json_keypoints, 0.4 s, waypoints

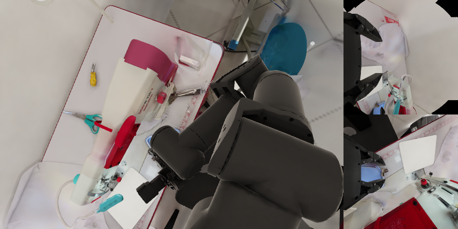R 233 -45 41, 47 21 -86, 79 -53 30, 53. L 272 332 214, 80 -22 -56, -26 -96 0, 108. Camera 96 -239 816, 18 3 -98, -90 -40 -18
{"right": {"points": [176.1, -71.0, 143.3, 203.7, -26.0, 29.5, 261.6, -64.9, 51.7]}, "left": {"points": [176.2, 358.6, 281.9, 254.9, 270.6, 214.5, 288.7, 394.1, 214.2]}}

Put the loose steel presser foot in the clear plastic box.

{"right": {"points": [172.4, -68.7, 140.8, 200.8, -24.2, 26.9, 259.1, -63.1, 50.2]}}
